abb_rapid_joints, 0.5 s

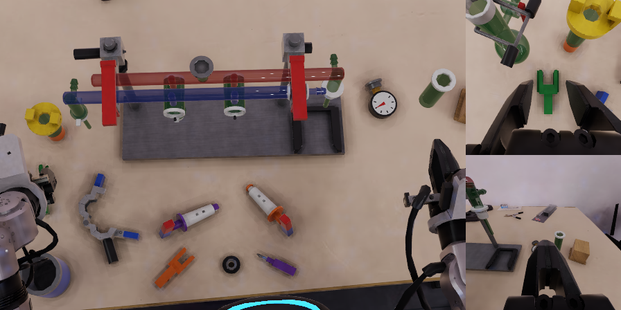R joints 1 -30 -33 -45 47 50 -3, 298 -247 163, 99 2 -15, 2 -100 -1, 0. L joints -35 50 16 5 -69 83 31, 323 305 49, 55 12 -82, 20 -98 -1, 45. Camera 82 29 927, 28 -2 -96, -6 -100 0
T_ROB_R: MoveAbsJ [0.6,-29.8,-33.5,-45.2,47.2,50.4,-3.0], vmax, fine, tool0;
T_ROB_R: g_MoveTo 0.0;
T_ROB_L: MoveAbsJ [-34.8,50.2,15.8,5.3,-69.2,82.6,30.7], vmax, fine, tool0;
T_ROB_L: g_MoveTo 45.2;

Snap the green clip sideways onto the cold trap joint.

T_ROB_L: MoveAbsJ [-32.8,52.3,8.6,8.0,-69.9,73.7,28.2], vmax, fine, tool0;
T_ROB_L: g_MoveTo 45.3;
